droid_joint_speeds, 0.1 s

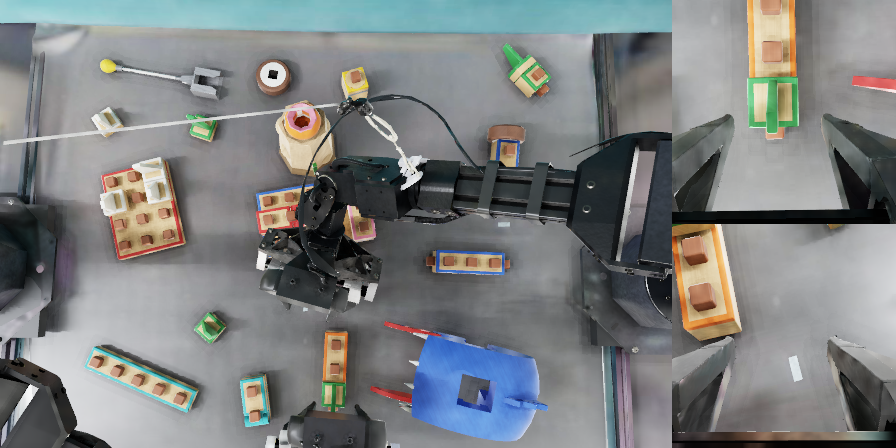R joints -13 33 3 52 65 -116, -41 10 52, -69 17 -71, 25 97 -1, 50. L joints -30 44 -32 27 78 -120, -179 -25 77, 48 -3 -88, -4 -100 2, 49. Camera -13 -23 721, 12 0 -99, 2 -100 0

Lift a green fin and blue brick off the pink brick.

[0.00, 0.00, 0.00, 0.00, 0.00, 0.00, 0.25, 0.01, 0.03, 0.04, 0.00, -0.07, -0.02, 0.25]
